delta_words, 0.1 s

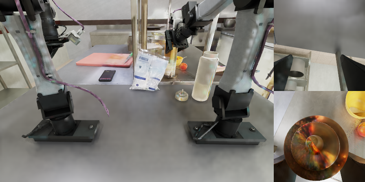R 192 185 767, -30 56 77, 94 2 35, 64. L -370 156 547, 0 100 0, 22 0 -98, 86. Camera 339, -1 50 86, 100 2 0

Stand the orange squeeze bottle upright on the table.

R right 34 up 28 near 35 tipaway 3 cw 3 close 41 L right 0 tipaway 0 open 1
